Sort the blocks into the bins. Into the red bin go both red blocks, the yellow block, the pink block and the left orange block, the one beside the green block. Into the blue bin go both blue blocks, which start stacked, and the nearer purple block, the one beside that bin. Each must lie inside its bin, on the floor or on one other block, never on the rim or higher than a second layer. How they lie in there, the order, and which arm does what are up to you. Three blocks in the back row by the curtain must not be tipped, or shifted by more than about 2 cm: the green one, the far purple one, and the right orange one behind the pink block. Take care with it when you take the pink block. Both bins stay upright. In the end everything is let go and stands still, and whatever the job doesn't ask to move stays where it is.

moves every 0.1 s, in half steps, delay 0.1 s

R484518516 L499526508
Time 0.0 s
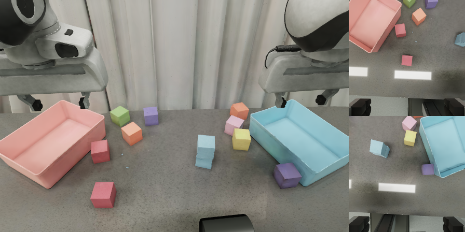C541 R568577348501600497600499510078e578489237 L443573338500600501600500508078e454490223

R468536533500502500500 L498550518
R443564556500506500500 L497592530500502500500
R434574569502510500500 L496610534500504500500
R429580574502512500500 L497622530500504500500
R429580574502510502500 L497620528500504500500
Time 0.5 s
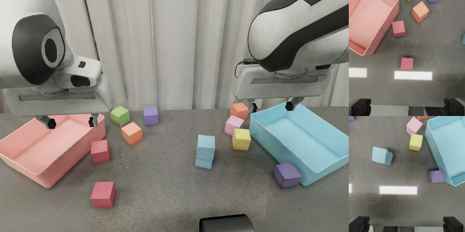C541 R556591359501600498600499505078e575484256 L443593344500600501600500507078e452485239

R429580574502510502500 L497622522500506500500
R429580574500512500500 L498624520
R431584573500510500500 L498626516502504500500
R431584573502510500500 L498624514500504500500
R442594562502510500500 L499620512500504500500
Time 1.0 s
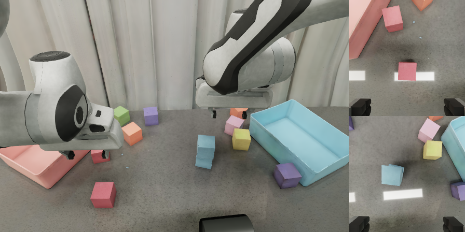C541 R538613377499600499600501495078e567488292 L442626348500600500600500503078e449486276

R449598555502510498500 L499616512500504500500
R467592538502508498500 L499598508
R481584526502506500500 L499586506500502500500
R493562511 L499562506
R497550508 L500550504
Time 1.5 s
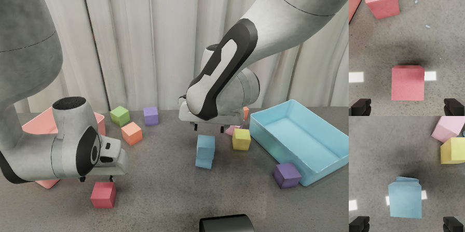C541 R528637387499600500599501487078e561501316 L442652349500600499600500500078e446500306

R498524504 L500524504
R498506504 L500506504
L500496502
hold
hold
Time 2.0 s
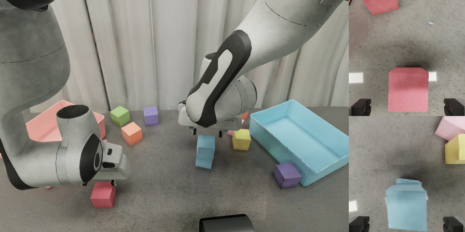C541 R528642388499600500599501487078e559504320 L442657349500600500600500500078e446506312

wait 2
R500524500 L502524500
R498546500 L502548500
R498562502 L502566502
R498558502 L502562504
R500538504 L501542506
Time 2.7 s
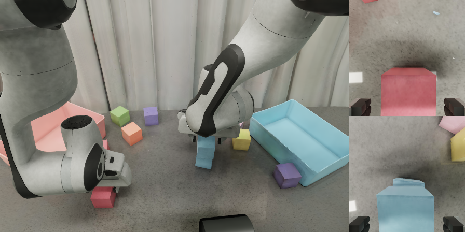C541 R528651387499600500599501487078e557509325 L442666348500600499600500500078e445512318

R500528502 L502532504
R500512502 L502516502
R500504502 L502506502
hold
hold
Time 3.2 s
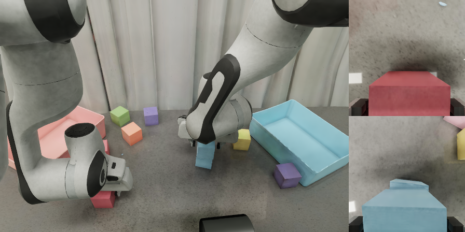C541 R528656388499600500599501487078e556513328 L442672349500600499600500500078e445518323

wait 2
R500500500500500500495 L500502500502500500495
R500500500500500500495 L500502500502500500495
R500500500500500500493 L500502500500500500493
R500500500500500500493 L500500500500500500493
R500500500500500500493 L500498502500500500495
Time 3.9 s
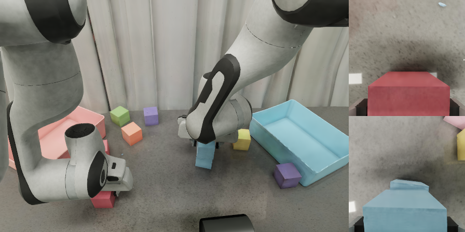C541 R528656388499600500599501487064e556513328 L443672349500600500600500500065e445518323

R500500500500500500493 L500498500500500500493
R502480500500498500493 L500478500500502500493
R506462503500498500493 L498456500498502500493
R534444516500492500495 L493422507498508500493
R559442527500486502493 L486402515498514500495
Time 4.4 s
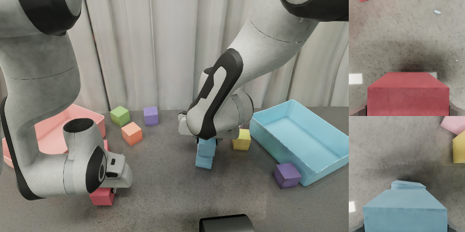C541 R529651389500600501599500489053e558510326 L443666350500600500600500498053e445513318

R590458543498482502495 L469400539500516500495
R597474546498478502495 L457408557500516500506
R597484552500478500506 L446436580498516500500
R597484552500480502500 L443452588498518500500
R597484552498480502500 L438474598498518500500
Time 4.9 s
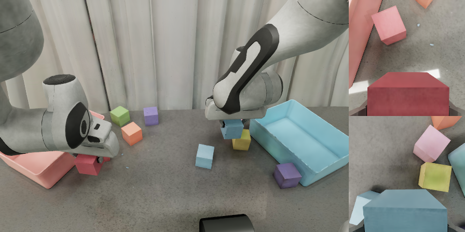C541 R553641400500600500600500507053e572506324 L433643365500600500599500483053e441499303

R598484554498478502500 L436484599498518500500
R596488556500478502500 L436498603498518500500
R594492553500478502500 L435500605498518500500
R598502554500478502500 L436506603498518500500
R600508556500480502500 L433510605500518500500
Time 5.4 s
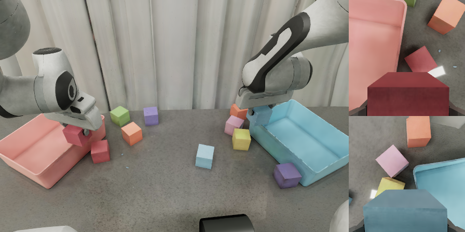C541 R581638414500600500596500527053e584510327 L416639391500600500594500467053e434507311

R596524556500480502500 L434524603500518500500
R592534553498478500500 L436532601498518500500
R579560547500484500500 L441552594498514500500
R568576542500490502500 L445566588498510500500
R543588527 L459582562
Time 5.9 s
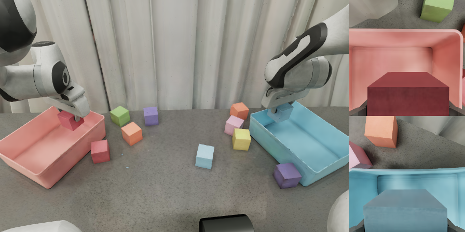C541 R606648426500600499591501542053e595524335 L400648417500600499588500453053e425527323

R528584521 L471586545
R509568513 L485572522
R503558508 L490562513
R502540504 L493542505
R502528504 L494532503
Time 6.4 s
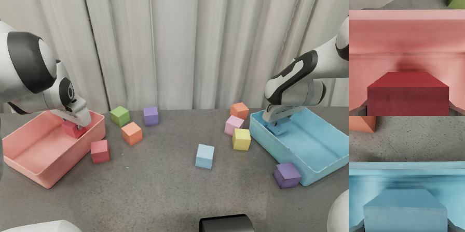C541 R611667429499600499590501544053e599540341 L395667424501600499588499452053e422549331

R502512504 L494514501
R502504502 L496504502
R500500502 L496498502
hold
L496500498
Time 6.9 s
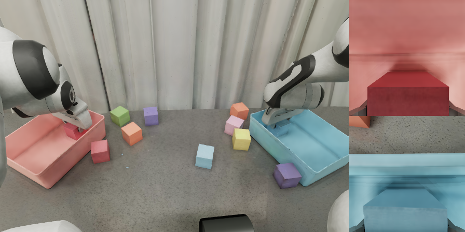C541 R611670430499600499590501544053e599543342 L395670425500600499588499452053e422552331

L496500498
hold
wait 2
R500500500500500500526 L500500500500500500525
R500498500500500500526 L500498500500500500525
R500476500500502500515 L500484500500500500515
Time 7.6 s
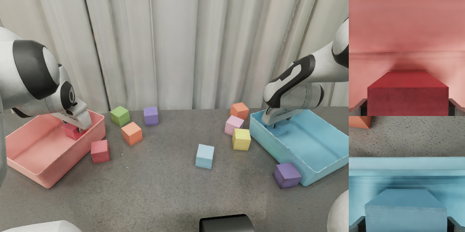C541 R611669430499600499590501544071e599542342 L394670425500600499588500452071e422551331

R500456500 L500470500
R491418493498510500500 L502446498500504500500
R481398488498518500500 L504432498500506500500
R439414467500522500500 L533426496500510498500
R405444449500524500500 L559430493500512498500
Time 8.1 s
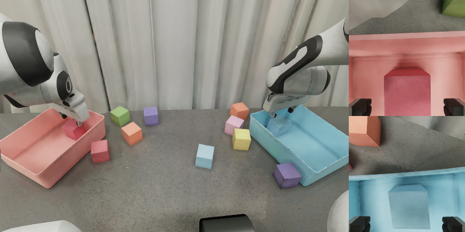C541 R608652429499600500594501535076e596530338 L395658425499600499586500449077e423542329

R383488436500524500500 L586454490500514500500
R388500439500524498500 L594474489500514500500
R392504439500524498500 L600490489502512498500
R388504439500524498500 L596490491502512500500
R386502440500526498500 L596486491502512500500
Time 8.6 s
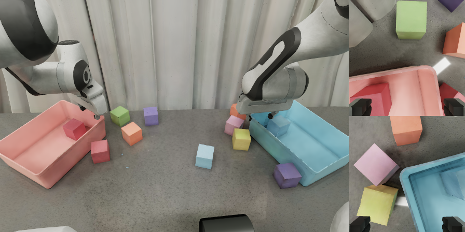C541 R578649415499600500599501513076e582516333 L419648423500600499578499438077e431529327

R388504441500526498500 L599486493500512500500
R390504441500524498500 L598492491500512500500
R390502441500524500500 L594494491500512500500
R394502443502524500500 L583510494502512498500
R398502446500524498500 L573522494502510500500
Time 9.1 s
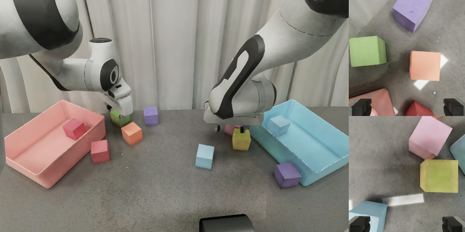C541 R544650398499600500599501487076e564512328 L448646420500600499569499428077e441525327

R413510452500518498500 L547542497502506500500
R426516461500512498500 L530550500
R462530477500508500500 L507546505
R485542490 L501538506
R500528502 L501516506
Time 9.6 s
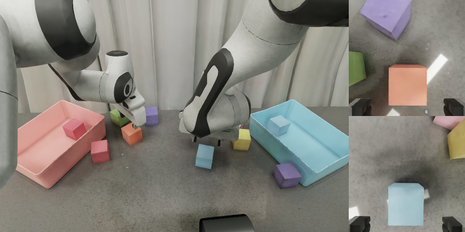C541 R529655389499600500597500477076e554512326 L455656419500600499567500426077e444529329

R498508502 L502504504
R498494500 L502498504
R498496496
R500500496
hold
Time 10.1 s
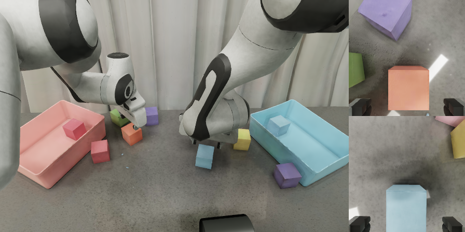C541 R529657390499600500597501477076e553515328 L455657420500600500567500426077e445532330

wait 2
R498522498 L502524500
R498548500 L506546499
R498566502 L504562500
R499562506 L502558502
R501540506 L498538504
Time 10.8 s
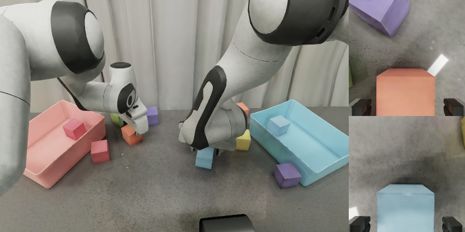C541 R528667389499600499597501477076e552521332 L456667419500600500567500426077e445537333

R499528506 L500528504
R500516504 L502512502
R500508502
hold
hold
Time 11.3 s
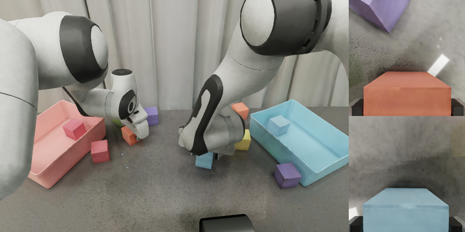C541 R528672389499600499597501477076e551526335 L456672420500600500567500426077e445542334

hold
R502500502502502498495 L500498500500502500495
R500500502502502498495 L500498500500502500495
R500500500500500500493 L500498500500500500493
R500500500500500500493 L500500498500500500493
R502500500500500500493 L500500498500500500495
R498500500500500500493 L500500500500500500493
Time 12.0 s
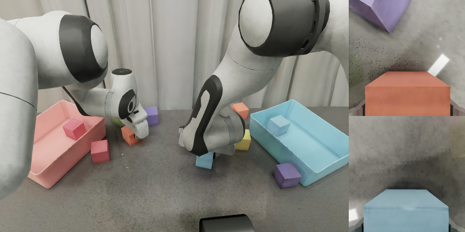C541 R529672390500600500597500476058e550525334 L456672420500600500567500426060e445541334

R502480498500502502493 L500478500500500500493
R506460499498504502493 L500460500500498500493
R536432500498512502495 L491424493498494500493
R560422501498520500495 L481404490498492500495
R593432501500528500506 L454396477498490498495
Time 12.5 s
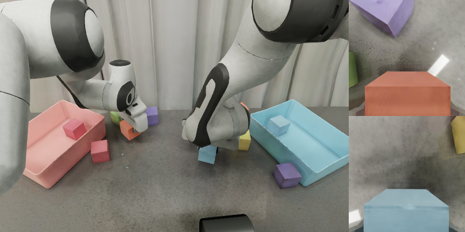C541 R535660390499600500595501467053e555517330 L454658420499600500570500428054e444532330

R605446500500530500500 L437404467500488498506
R611452501500530500500 L415430456500488498500
R610450503500528500500 L405448453500490498500
R606446502500528500500 L397468452500490498500
R607450500498530502500 L393478451500490500500
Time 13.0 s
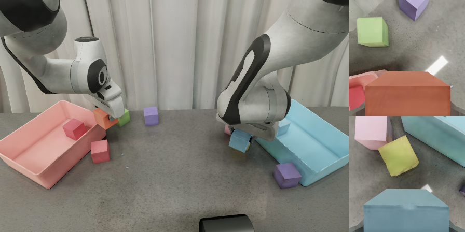C541 R565646392499600500581501441053e568505322 L430639409500600500577500437054e436515319

R609452501498530502500 L393492451500490500500
R610450505500528500500 L393498451500488498500
R610458505500528500500 L391506451500488498500
R610468503500530500500 L391510451500490500500
R612500505500530500500 L396524456500490500500
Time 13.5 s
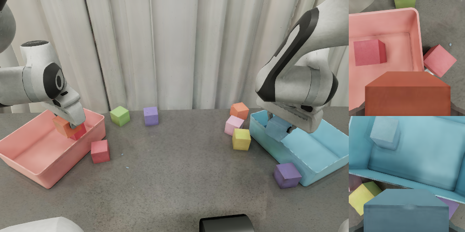C541 R592635392499600500563501422053e577500317 L403639397500600499583500445054e426511312

R610526507500530500500 L398534456502490500500
R572578506500524502500 L404558461502492498500
R539608509500518500500 L409572465500492498500
R507614507500508500500 L436584480
R501598508 L457588491
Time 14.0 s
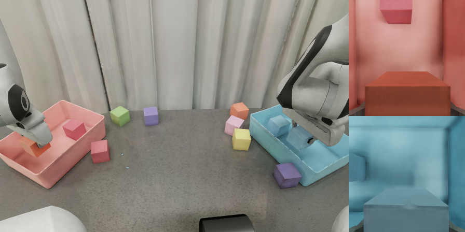C541 R612651392499600499544500410053e585510327 L377652385501600499588499452054e415518312

R501572506 L482578498
R504564504 L490568501
R500546504 L494546503
R499534506 L498534504
R500512504 L498516504
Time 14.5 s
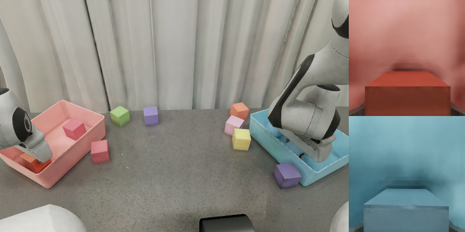C541 R612669393499600500544500410053e588523337 L373669383501600499588499452054e409531317

R502504504 L498504504
hold
hold
hold
hold
R500498500500500500526 L500500500500500500524
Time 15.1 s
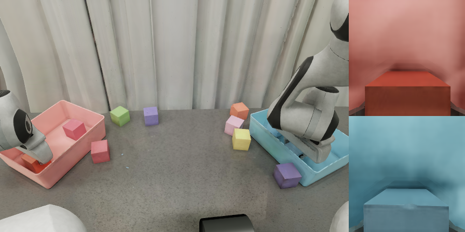C541 R613670393499600500544500410053e588524337 L372670384501600499588499452054e408532318

R500498500500500500526 L500498500500500500524
R500476500500498500515 L500486500500500500514
R500456500500494500500 L500472500
R498428500498472500500 L500448498500506504500
R496420498498450498500 L502432498497512506500
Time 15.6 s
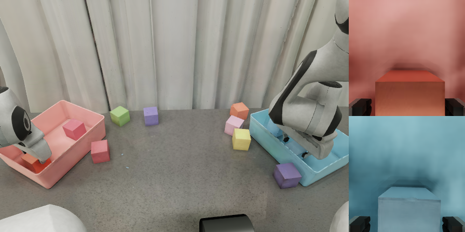C541 R612664394499600500550501413076e588520335 L372666384500600500587500451077e410529317

R483426510500444498500 L514418498495522509500
R470440519500444500500 L524412499494528513500
R454462533498444500500 L556434503496528516500
R449474540498444500500 L580458505496528516500
R444488546500444500500 L596490509498530516500
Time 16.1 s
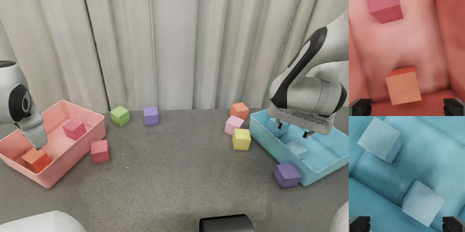C541 R604648399499600500587500451076e586510327 L380646385489599497573506432077e420514313

R442496546500442500500 L594500509500530516500
R444504546500442500500 L590508506500528516500
R446504546500444500500 L590510508500530516500
R446502548500444500500 L591510511502530516500
R446502548498444498500 L591512511504530517500
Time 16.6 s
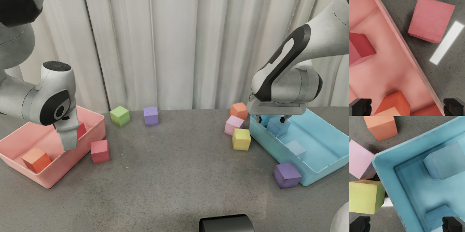C541 R588647412499600500600501505076e584514330 L406647389474597501549514414077e438511316

R444502548498444498500 L589512510504530515500
R442502548500444500500 L589514512504530515500
R444504548500442500500 L579512509505526513500
R446508548500442500500 L572512508505524511500
R451524545498452500500 L553520508503516506500
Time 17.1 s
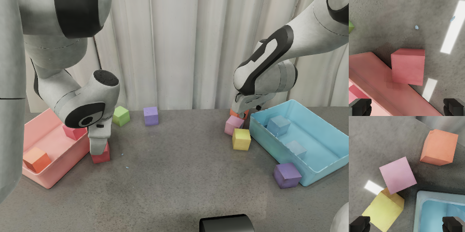C541 R573647424499600500582501558076e582520335 L430650392463592513521522405077e456513319

R451540541498460500500 L539528511504508504500
R473550527500476498500 L515534512
R488548513500494498500 L499534508
R504526502 L491518505
R502506502 L498506502
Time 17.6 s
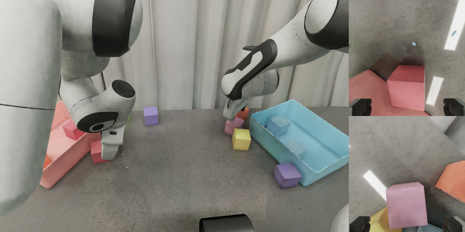C541 R564657431499600499565501576076e581531342 L436656394461591517514524404077e463519322

R500496502
hold
hold
hold
hold
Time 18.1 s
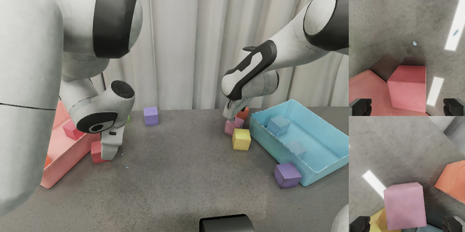C541 R565657431499600499565501576076e581532342 L436657394461591517514524404077e463519323

hold
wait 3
R498524502 L491522505
R496546502 L485542510
R496564504 L478560514
R499560506 L478556516
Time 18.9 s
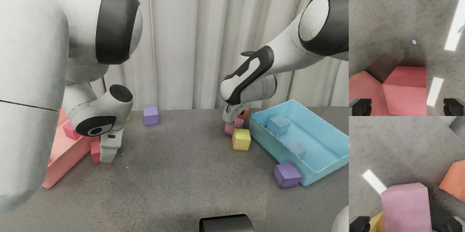C541 R564665430500600499565501576076e580536344 L434664395462591516515524404077e462524326

R501540506 L482538512
R500528504 L487526511
R500514504 L493512505
R500506504 L497504506
hold
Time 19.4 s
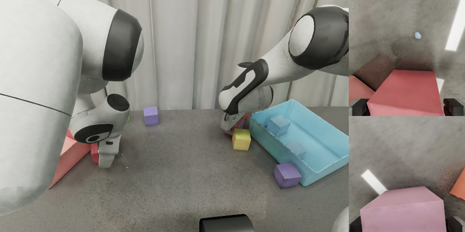C541 R564671431500600499565501576076e579542346 L431670396462591517515524404077e462531330

hold
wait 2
R500500500500498500495 L500502500500500500495
R500500500500498500495 L500502500500500500495
R500500500500500500493 L500500500500500500493
R500500500500500500493 L500500502500500500493
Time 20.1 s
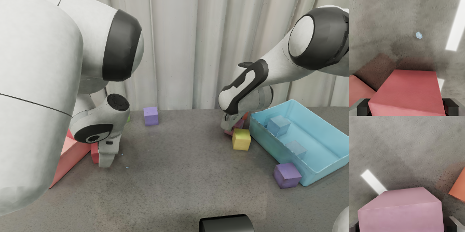C541 R564671431500600499565500576068e579543346 L431670397462591517515524404069e462531330

R500500500500500500493 L500500500500500500495
R500500500500500500493 L500500500500500500493
R500476504500500500493 L502480498500500500493
R499454506500502500493 L504458496500500500493
R493416507500502500495 L509420493500500500495
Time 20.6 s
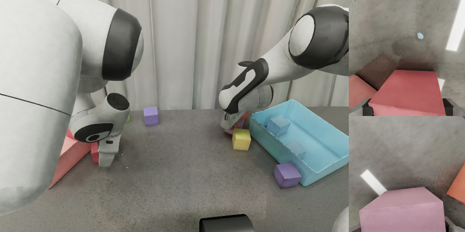C541 R564669432500600500565500576054e579541345 L431668397462591517514524404059e461529328

R488396503498500502495 L511400491498500500495
R445412488498500502506 L507384489498492500506
R406438475 L499380490498484500500
R376484461 L466392496498474500500
R378502462 L437408503498464498500
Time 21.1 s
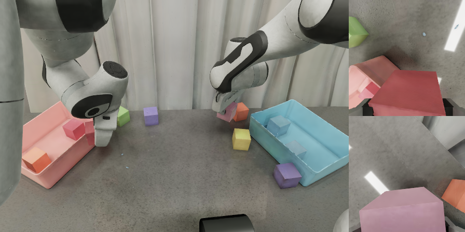C541 R549649430499600499565501576054e574528340 L431640396460590514523525406059e456510316

R388510463 L404450513498462498500
R389510465 L391478518498464498500
R383510464 L389508523498464500500
R383512464 L390520525498464500500
R385510466 L397540524498464500500
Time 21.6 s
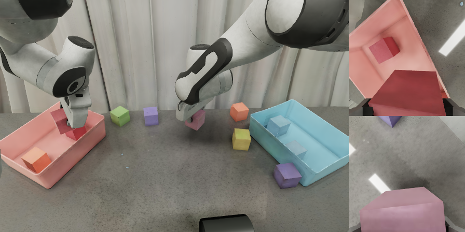C541 R516651419499600499565502576054e559528338 L404631399458591499555524420059e447509315

R385510468 L401554523500462500500
R385514468 L417580521500462500500
R385520468 L433592518500464500500
R404540475 L462596514500476498500
R420554481 L477590511500488498500
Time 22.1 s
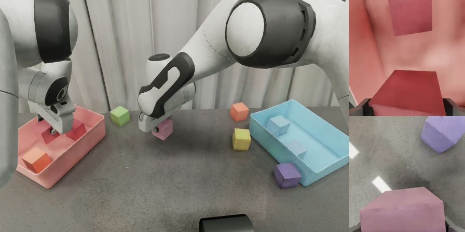C541 R485655410499600499565501576053e544534336 L381650403461591485578525443059e438528327

R455564491 L491572507
R474562499 L495562505
R494546503 L500542504
R498534504 L498530504
R500512502 L500512504
